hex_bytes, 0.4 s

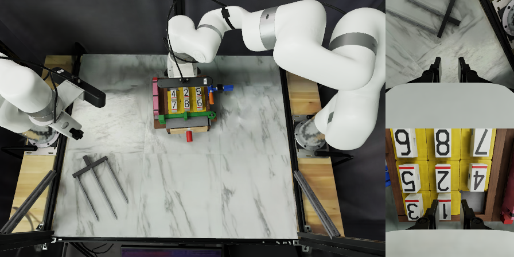R -38 854 491, -1 100 0, -100 -1 -8, 29. L -367 747 253, 0 100 0, -82 0 57, 26. Camera 991, 0 94 33, 100 0 0

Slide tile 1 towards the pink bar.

7CE7CF8F280D7F7801CF3800800800800800800B09
